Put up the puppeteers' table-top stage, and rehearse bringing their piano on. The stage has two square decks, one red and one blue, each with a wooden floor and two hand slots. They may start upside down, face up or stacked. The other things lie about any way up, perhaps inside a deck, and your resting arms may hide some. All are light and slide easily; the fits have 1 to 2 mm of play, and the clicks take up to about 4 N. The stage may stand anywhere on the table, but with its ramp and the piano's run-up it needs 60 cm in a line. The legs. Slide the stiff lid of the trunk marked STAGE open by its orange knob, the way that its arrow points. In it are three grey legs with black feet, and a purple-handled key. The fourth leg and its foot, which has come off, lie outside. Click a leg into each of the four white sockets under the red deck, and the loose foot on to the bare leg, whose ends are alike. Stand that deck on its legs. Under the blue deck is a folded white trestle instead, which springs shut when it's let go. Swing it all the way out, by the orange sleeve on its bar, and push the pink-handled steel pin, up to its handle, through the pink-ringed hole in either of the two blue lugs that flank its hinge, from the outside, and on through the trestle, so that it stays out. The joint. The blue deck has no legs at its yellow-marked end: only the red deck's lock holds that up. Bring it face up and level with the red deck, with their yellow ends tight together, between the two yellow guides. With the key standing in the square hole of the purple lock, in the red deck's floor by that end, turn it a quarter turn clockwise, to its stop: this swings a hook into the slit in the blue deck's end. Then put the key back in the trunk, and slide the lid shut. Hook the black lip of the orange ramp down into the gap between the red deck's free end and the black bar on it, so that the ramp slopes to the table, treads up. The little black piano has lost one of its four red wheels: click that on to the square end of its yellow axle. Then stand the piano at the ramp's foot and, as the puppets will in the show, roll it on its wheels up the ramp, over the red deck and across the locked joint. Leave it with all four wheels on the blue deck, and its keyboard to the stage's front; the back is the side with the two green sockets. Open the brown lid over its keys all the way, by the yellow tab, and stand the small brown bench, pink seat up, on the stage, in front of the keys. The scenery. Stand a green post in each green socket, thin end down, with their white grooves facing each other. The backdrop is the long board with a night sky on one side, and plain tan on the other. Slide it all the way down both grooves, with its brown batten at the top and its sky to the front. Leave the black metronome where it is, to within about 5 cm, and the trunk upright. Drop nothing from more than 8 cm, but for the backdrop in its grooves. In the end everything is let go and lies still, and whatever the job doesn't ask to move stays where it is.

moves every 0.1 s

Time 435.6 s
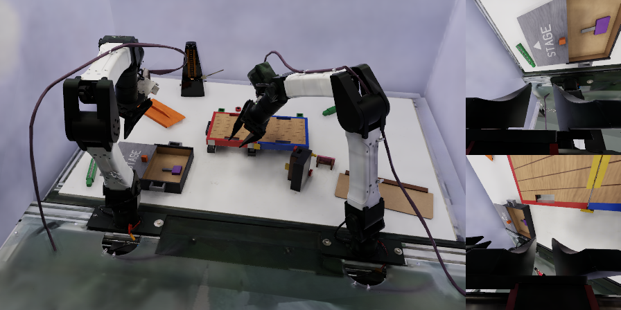C540 R503695494448582526579557477034 L421677481483598513589521458048

R452490503518482505500 L475472501512486496500
R458487507517485505500 L479475503511488496500
R453486506519483506500 L477474503512486496500
R451485506520482506500 L478474503512486496500
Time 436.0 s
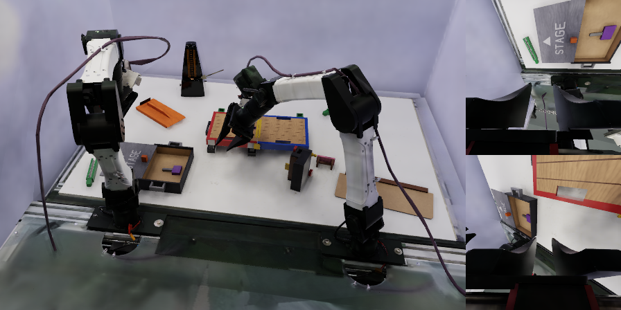C540 R492696491443578525580559497034 L413672480484597517595519476048

R458486508518486506500 L482477504511489496500
R453487505519484506500 L481477504512487497500
R451486504521483507500 L482478504512486496500
R445486505524481507500 L480477505513481495500
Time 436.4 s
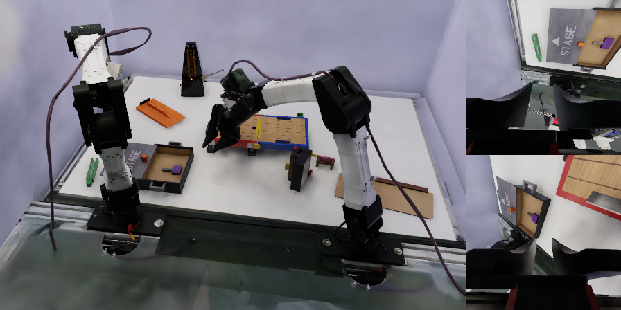C540 R483696490439575525579560513034 L407668480485597520598517490048

R441486503526479508500 L478476506514478496500
R442486503527479508500 L484480507514478495500
R444485505527479508500 L488483507514477495500
R447485507528479509500 L492485508515476495500
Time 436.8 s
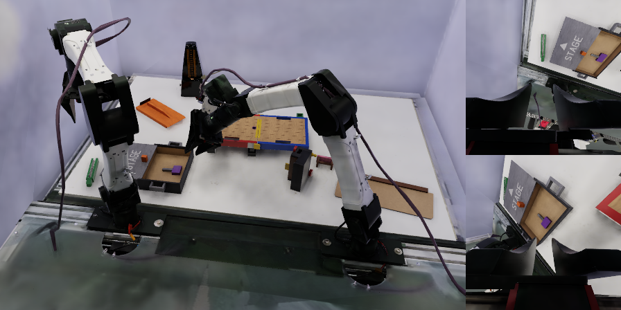C540 R469698488432569524572558539034 L401664478484596524598513513048

R449484507528479509500 L494485509516475495500
R452485505528479510500 L496486511517474495500
R453485504528479510500 L496486512518473496500
R456485503528479511500 L497486513516480499500
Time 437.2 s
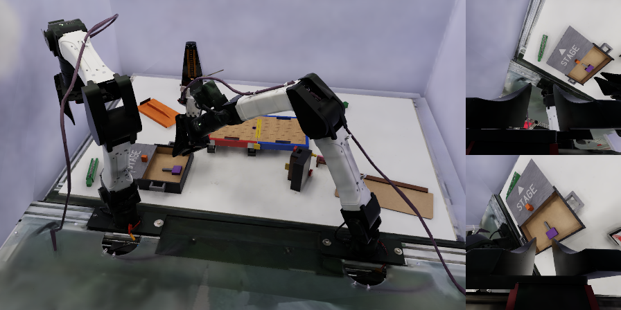C540 R458700488425562523559548565034 L400663478484595527592504539048

R457485503529479511500 L497486512514487501500
R460484502529479512500 L497489511511492502500
R461484502529478512500 L496490511509495502500
R463484501529478513500 L496490510509496503500
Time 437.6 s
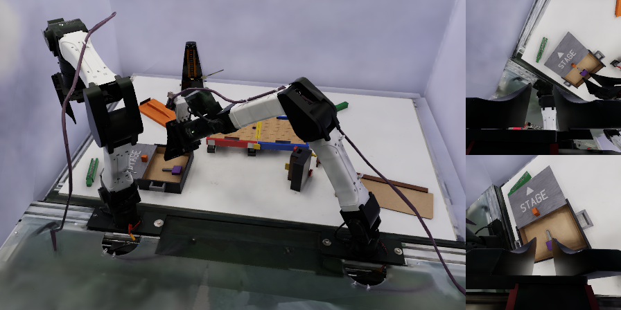C540 R452702488419554522545534583034 L400663479483594529589502546048

R465486501529478513500 L496490510508497503500
R468487501529478513500 L496491509508498503500
R470488499528479513500 L497493506506499502500
R475488497522483511500 L498495504503499501500
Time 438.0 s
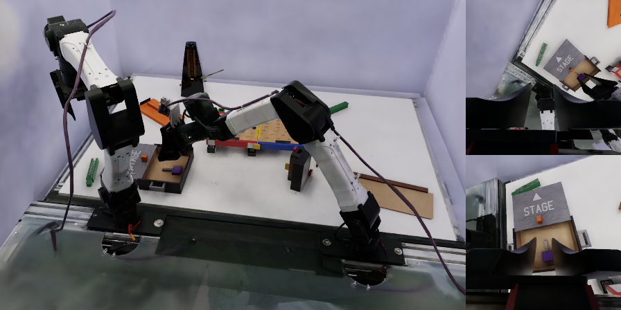C540 R446703490413546519530518593034 L400661480480592534588501548048

R477489496517487510500 L499498502
R479491495512489508500
R479493495510491508500
R479495495509491507500
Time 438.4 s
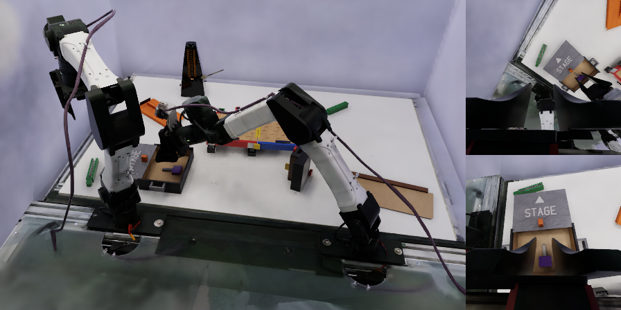C540 R444704490411542516522509597034 L399661481480591535587501548048

R477492496509492508500
R477487497509492508500
R478481497508493509500
R480477498507494509500
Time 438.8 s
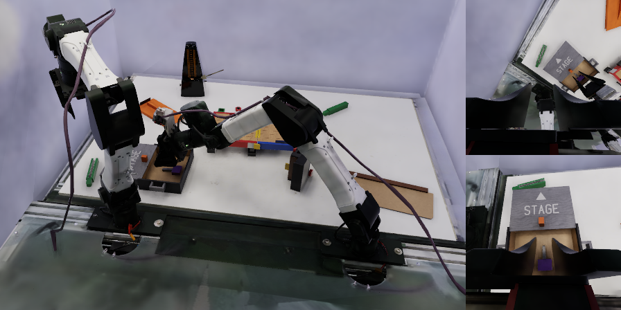C540 R442708490410542515519506598034 L399660481480591536587501548048

R482476498506495509500
R482478497506495508500
R483479497506495508500
R485481497505496507500
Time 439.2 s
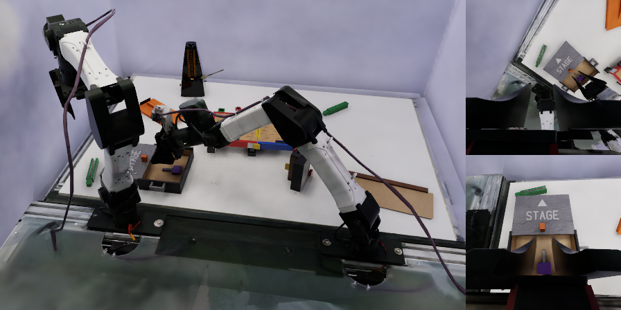C540 R439704490408537514516503599034 L399660481480591535587501548048

R490488497503497505500
R496496499
hold
R502503502
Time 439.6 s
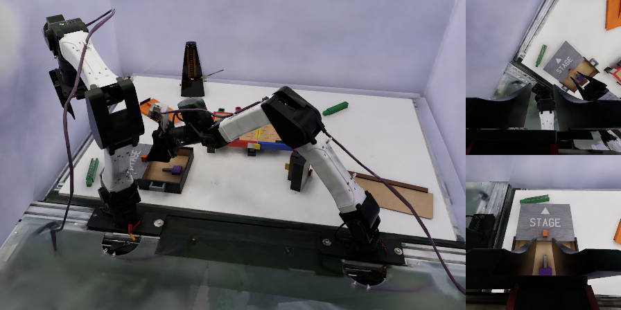C540 R437701489406533512513501599034 L399660481480591535587501548048

R502503502
R502501502
R502501502
R502501501
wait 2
L493499496500504507518
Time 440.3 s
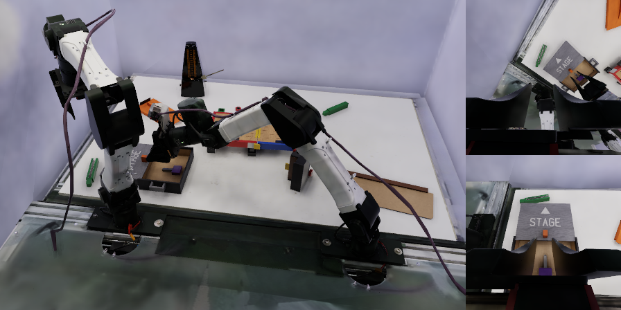C540 R437702489407533512513502599034 L399660481480591535587501548048

L486498492500507513518
L480496492501511520512
L476494494502513524500
L480488511505515522500
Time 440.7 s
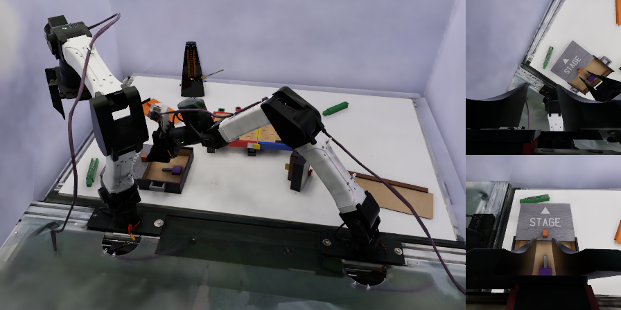C540 R437702489407533512513501599034 L396659478470587538591513540066

L485483529507516520500
L489485533507514515500
L498484540508513510500
L503482543510511506500
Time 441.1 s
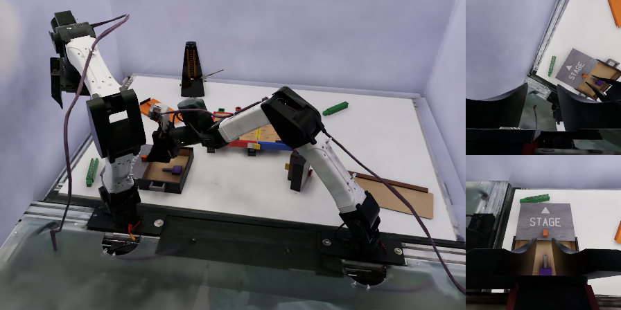C540 R437702489407534512513502599034 L395656484466583545593522530066

L509478549511511504500
L507482538510508503500
L511483537511507501500
L515484537511506499500
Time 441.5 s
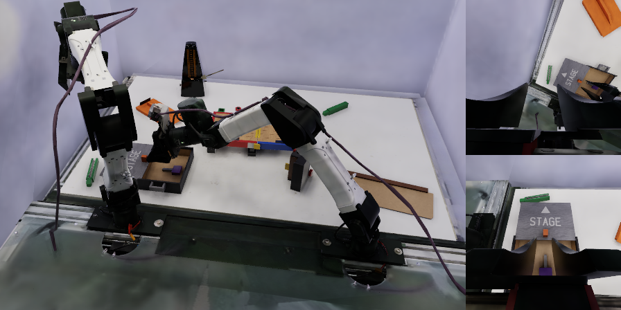C540 R437702489407534512513502599034 L398652495470579554595523519066

L522481545512508497500
L516484537510506497500
L519486536510505496500
L523486536510506495500
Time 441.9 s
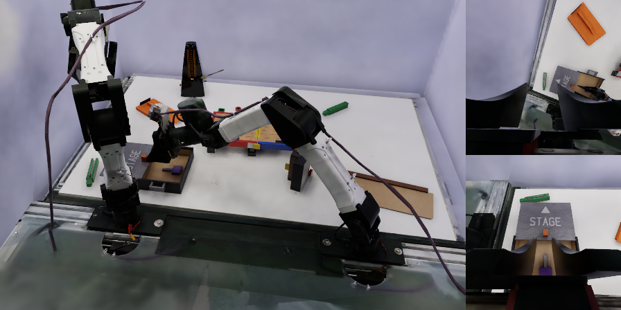C540 R437702489407534512513502599034 L404649505476577559597520513066

L531484542511508494500
L523486535510506495500
L525488533509506494500
L529489532509506493500
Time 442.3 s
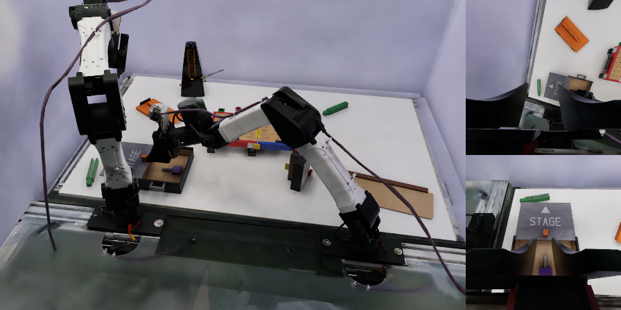C540 R437702489407534512513502599034 L411647513484575564599516507066

L537487538509508492500
L530489531508506493500
L531491530507506493500
L533493528506506492500
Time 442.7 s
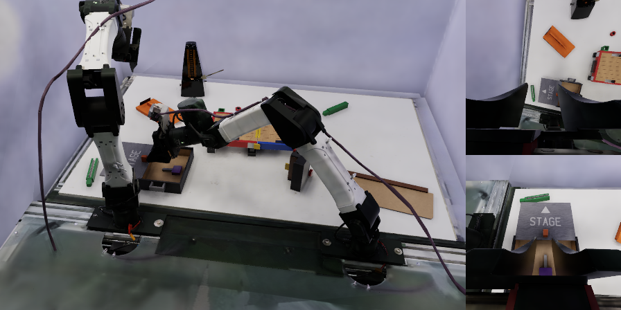C540 R437702489407534512513502599034 L420646520492574566599511499066

L541493532506507491500
L533494527506505492500
L533499525504505492500
L535502523502505492500
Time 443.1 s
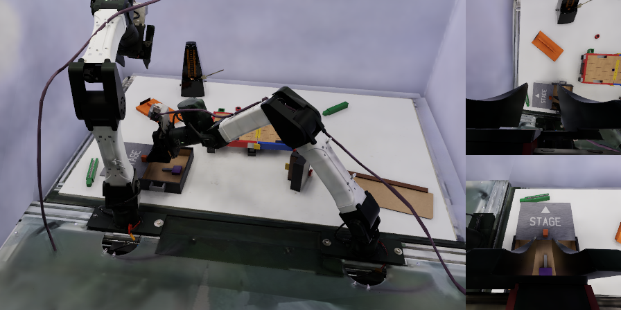C540 R437702489407534512513502599034 L429647526501575566600505493066

L543504526501506492500
L534503522502505493500
L532511518500504494500
L530515514498503494500
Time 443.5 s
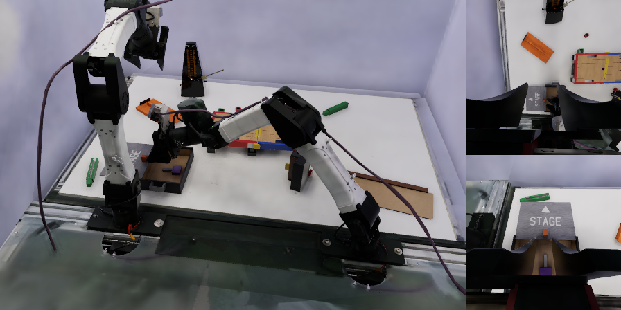C540 R437702489407534512513502599034 L439651530508577563599501487066

L535523515495503494500
L529520513496503495500
L524526509493502496500
L520528505493501497500
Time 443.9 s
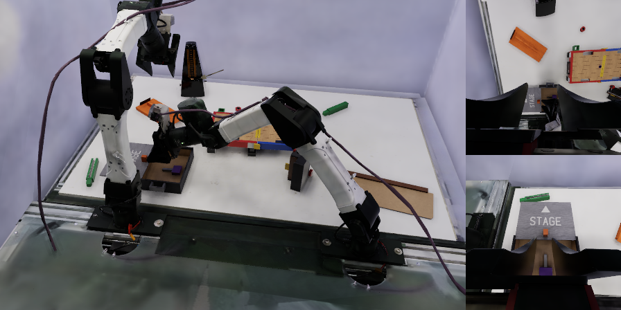C540 R437702489407534512513502599034 L446658533512582556599497484066

L523535502490501497500
L520531501491501497500
L516538496488500499500
L512542491487499500500
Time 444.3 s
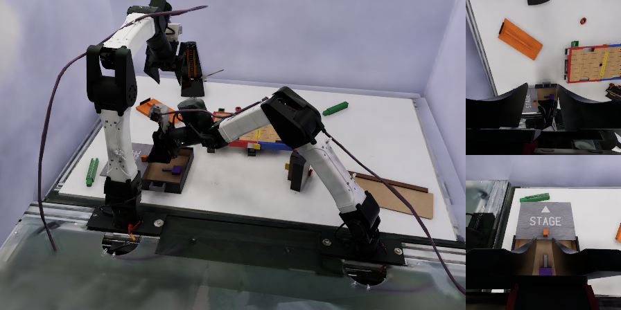C540 R437702489407534512513502599034 L451666533513587549598495483066

L512549486484499501500
L510541487486499501500
L507541485485499502500
L505541481485499503500
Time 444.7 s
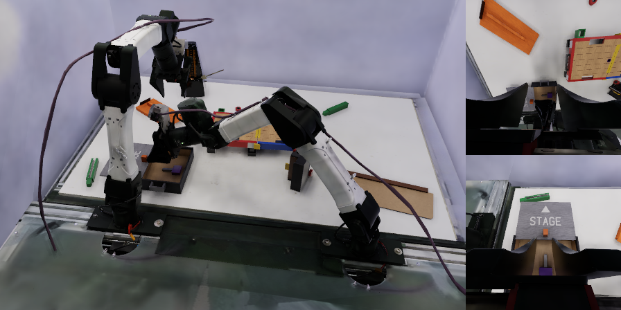C540 R437702489407534512513502599034 L454677531512592537598494483066

L504546476482499504500
L503552471480499505500
L501551470479498506500
L499546469480498506500
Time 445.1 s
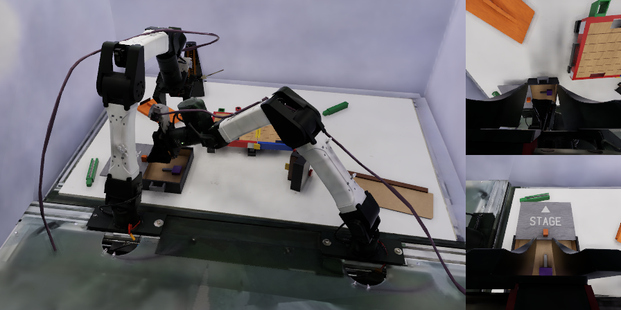C540 R437702489407534512513502599034 L455688526509597523598495483066

L499533475485498505500
L498527476487498505500
L497524477488499504500
L497523477489499504500
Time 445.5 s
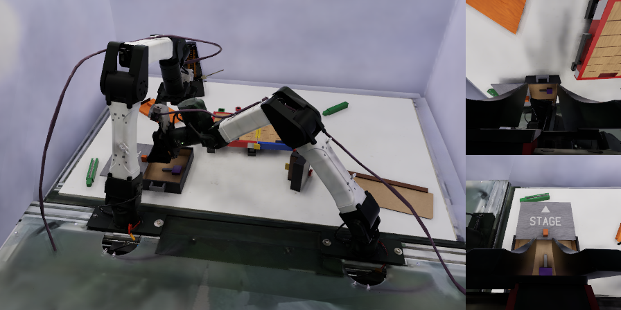C540 R437702489407534512513502599034 L455695522505599513599497484066

L497524477488499504500
L497521478489499504500
L498518480490499504500
L498517480491499504500
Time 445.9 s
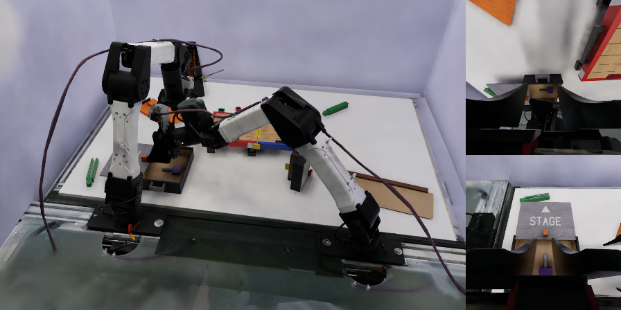C540 R437702489407534512513502599034 L454700519503600506599498484066

L497516480491499504500
L497516480491499504500
L497515481492499504500
L497513483493499503500
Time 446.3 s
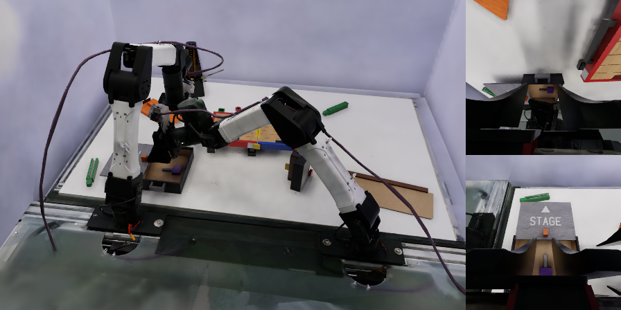C540 R437702489407534512513502599034 L454702517502600503599499484066

L498511484493499503500
L498509487494499502500
L498508487494499502500
L498508487495499502500
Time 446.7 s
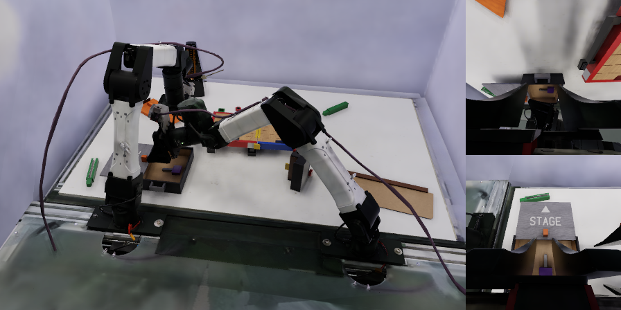C540 R437702489407534512513502599034 L454703516501600502599499484066

L498507488495499502500
L498506488495499502500
L499504492497499502500
L499502495
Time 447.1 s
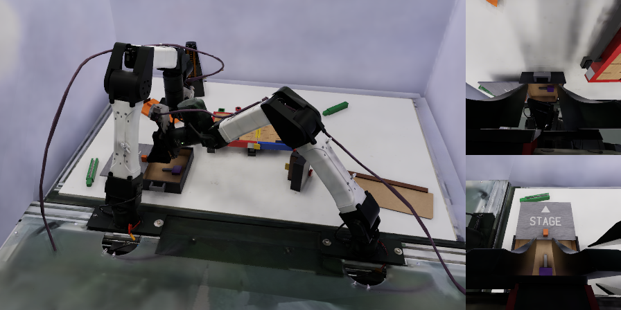C540 R437702489407534512513502599034 L454704514500600498599500485066

L500501498
hold
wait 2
R494504503 L500505501
R490508504499501500500 L500509501
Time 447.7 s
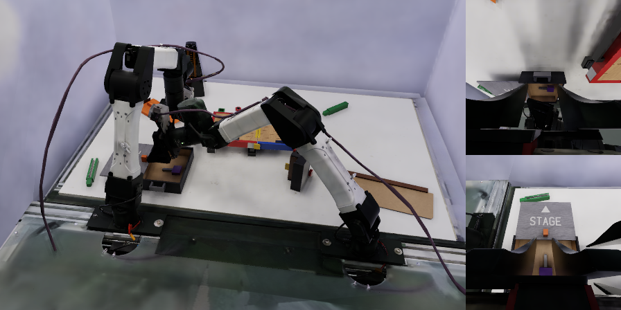C540 R437702489407534512513502599034 L454705513499600498599500486066

R486511506 L500512501
R486512506 L500511502
R487518505 L501511505
R490524502497501497500 L501510506
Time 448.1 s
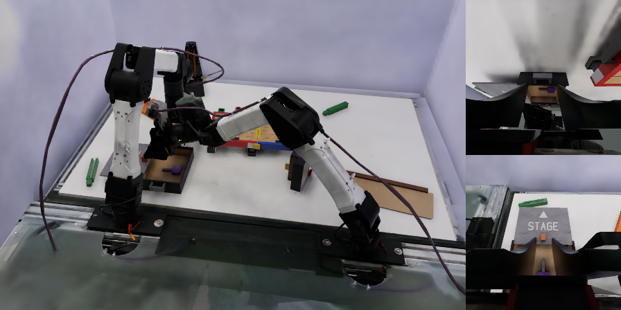C540 R435700491406532513514501599034 L453708511498600495599501486066

R489524501497501497500 L502511507
R488522501498500497500 L502511507
R490519499498500497500 L502511507
R492518499498500498500 L501511506
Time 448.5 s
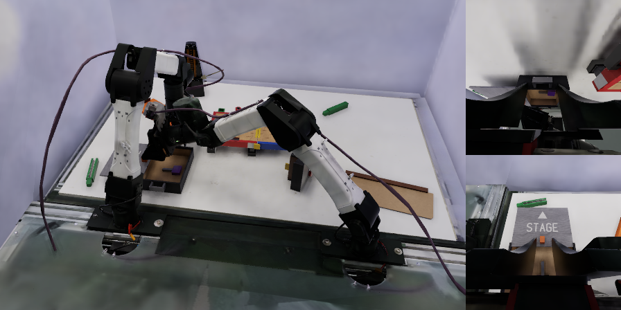C540 R433701491406532514515501599034 L453711512498600495599501486066

R494519498498500497500 L501509506
R494518499498500498500 L501506506
R495518499498500498500 L502504506
R495518499498499498500 L502503506
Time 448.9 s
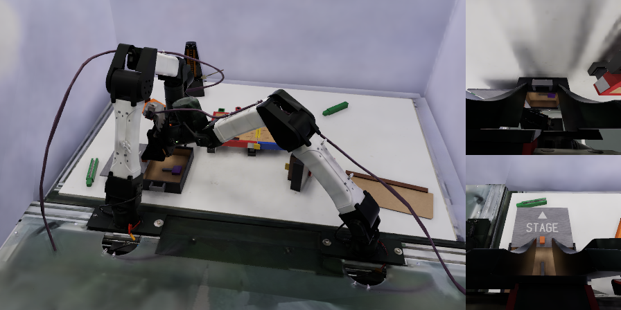C540 R433702491406533514515501599034 L453712512499600496599501486066

R495517498498499498500 L501503505
R497511498 L501502505
R498503499 L501502504
L501501503
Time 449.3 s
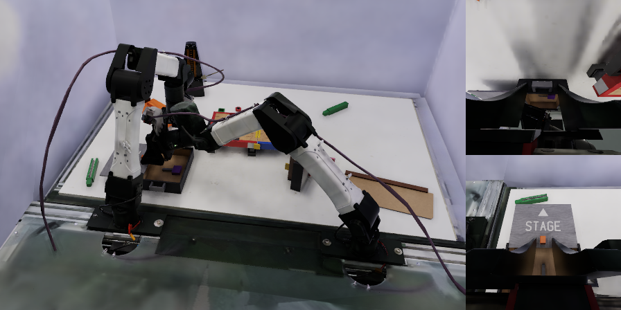C540 R432706491407534513515502599034 L453712513499600497599501486066

L500501502
hold
hold
R501500500500500500465 L500500499499501500463
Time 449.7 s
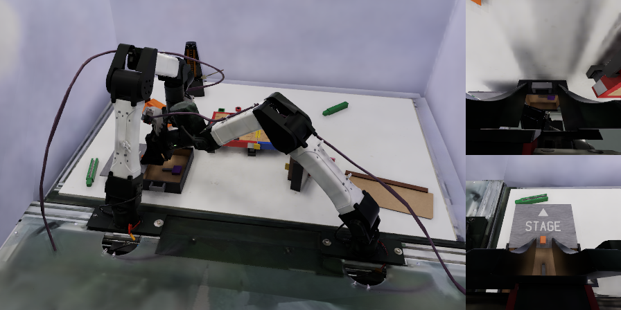C540 R432706491407534513515502599028 L454713513499600498599500486060

R501501500500500500465 L500500499499501500463
R501501500500501500479 L500500499499501500475
R501501501500501499489 L500499500500501500489
R501501501500501500489 L500499499499501500488
R501501501500500500489 L500499499499501500488
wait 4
R506500501
R511499502500501500490
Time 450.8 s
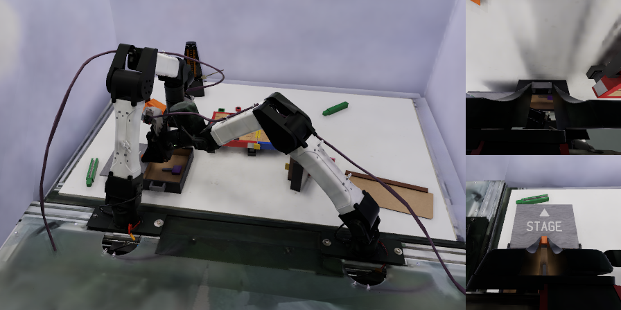C540 R432706491407534513514502599012 L454713513499600498599500485042

R518500499
R524500497
R533501495
R538501495
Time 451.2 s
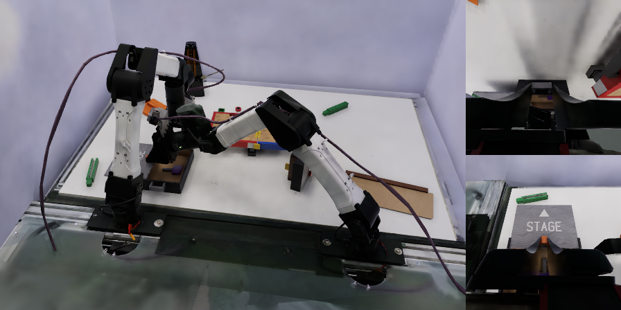C540 R437706490406532514515502599012 L454713513499600497599500485042

R541502494499500497490
R542502494499499497490
R542502494500499497490
R542502494500499497490
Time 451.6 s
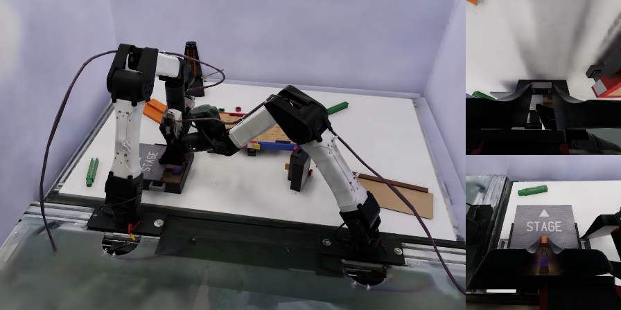C540 R447706488406532514516502599012 L454713513499600497599500485042

R533502496500499497490
R530502496500499497490
R528502497500499497490
R530502496500499497490
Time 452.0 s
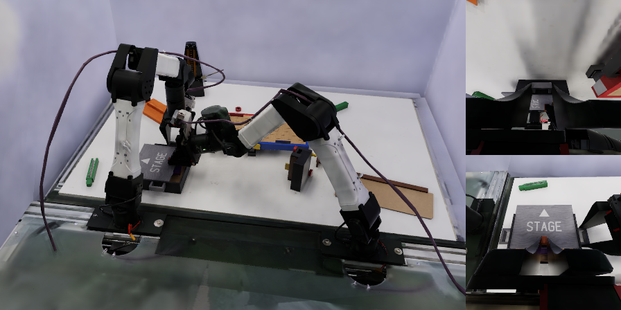C540 R453706487406532514516502599012 L454713513499600497599500485042

R524502497
R522502498
R521502498
R522502498500499497490
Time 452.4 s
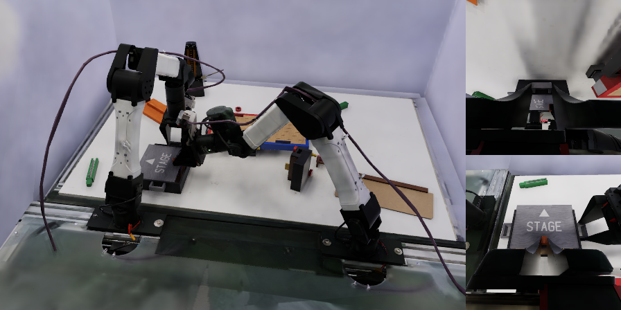C540 R456706487406532514516502599012 L454713513499600497599500485042

R522502498499499497490
R522502498500499497490
R522502497500499497490
R521502498499499497490
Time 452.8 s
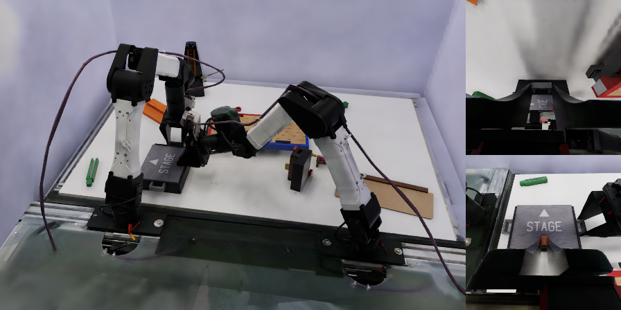C540 R459706486406532514516502599012 L454713513499600497599500485042

R517502498500499497490
R515502499
R514502499499499497490
R514502499
